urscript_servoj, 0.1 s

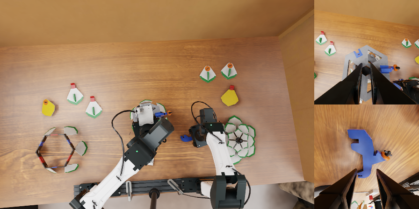R joints 0 97 54 -57 -12 74, 232 -218 34, -15 21 -97, -96 -25 9, 42. L joints -48 99 99 -63 -28 -49, 335 4 248, 61 5 -79, 13 -99 4, 16. Camera 271 -28 1115, 12 -2 -99, -4 -100 1
servoj([-0.0055, 1.6973, 0.9438, -0.9993, -0.2012, 1.2912]) # right
rq_move(145) # right
servoj([-0.8447, 1.7346, 1.7248, -1.1076, -0.4974, -0.8528]) # left
rq_move(213) # left

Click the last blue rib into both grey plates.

servoj([0.0017, 1.7118, 0.9137, -0.9588, -0.2058, 1.3048]) # right
rq_move(146) # right
servoj([-0.8336, 1.7065, 1.6899, -1.0709, -0.4628, -0.7677]) # left
rq_move(218) # left
